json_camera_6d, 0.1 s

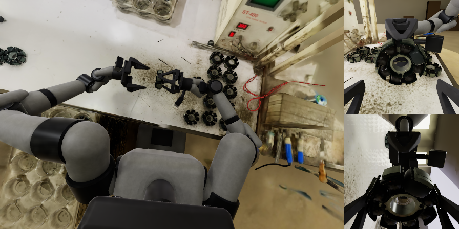R -48 -152 610, -99 -14 -5, 7 -15 -99, 83. L -119 -164 604, 99 14 7, -13 98 -16, 89. Base. Camera 742, 8 -14 -99
{"right": {"position": [-0.048, -0.152, 0.610], "rotation": [-0.129, 0.979, -0.157, 0.069, -0.149, -0.986], "gripper": 0.083}, "left": {"position": [-0.119, -0.164, 0.604], "rotation": [0.090, -0.146, -0.985, -0.128, 0.979, -0.157], "gripper": 0.089}, "base": [0.000, 0.000, 0.000]}

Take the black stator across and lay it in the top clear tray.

{"right": {"position": [-0.048, -0.152, 0.610], "rotation": [-0.128, 0.979, -0.157, 0.069, -0.149, -0.986], "gripper": 0.042}, "left": {"position": [-0.112, -0.163, 0.604], "rotation": [0.094, -0.146, -0.985, -0.124, 0.980, -0.158], "gripper": 0.090}, "base": [0.000, 0.000, 0.000]}
